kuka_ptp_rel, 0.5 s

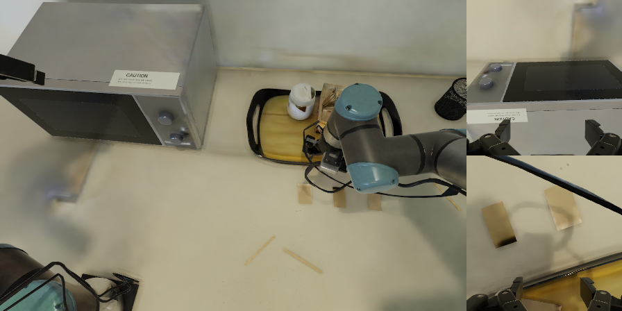R joints 106 -73 118 -140 -92 30, 475 -138 49, 10 0 -100, 24 97 2, 70. L joints 73 -126 112 -103 -81 -15, 375 466 430, 49 1 -87, 0 100 1, 88. Camera 96 4 778, 44 14 -89, 17 -98 -8

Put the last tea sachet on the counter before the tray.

R: PTP_REL {A1 -0.95, A2 2.50, A3 -1.80, A4 0.42, A5 0.35, A6 1.37}
R: GRIP(70.4)
